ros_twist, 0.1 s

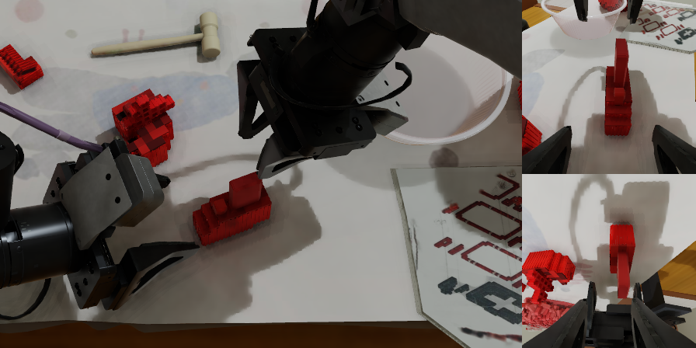R 289 -38 108, -14 41 -90, -93 -37 -3, 32. L 253 39 48, 34 -85 -41, -92 -39 3, 61. Camera -13 -7 699, 43 -5 -90, -2 -100 4

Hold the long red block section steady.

right_twist: {linear: {x: 0.000, y: 0.000, z: 0.000}, angular: {x: 0.00, y: -0.04, z: -0.02}}
right_gripper: {position: 0.032}
left_twist: {linear: {x: 0.002, y: -0.003, z: -0.002}, angular: {x: 0.00, y: 0.00, z: 0.00}}
left_gripper: {position: 0.061}
